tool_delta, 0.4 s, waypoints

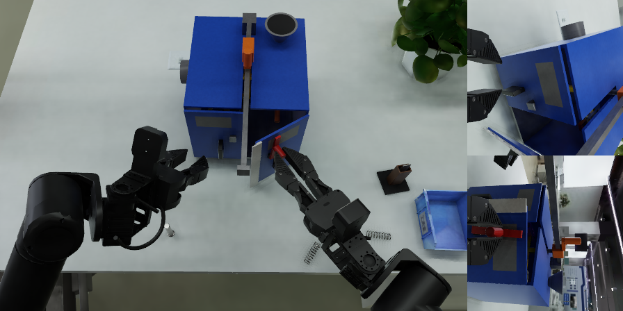R 89 698 358, -51 7 86, 86 0 51, 15. L -97 721 365, 29 68 68, 92 0 -39, 35. Camera 871, -1 89 46, 100 1 0

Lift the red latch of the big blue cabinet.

R498513485512500499497 L500500500500500500499
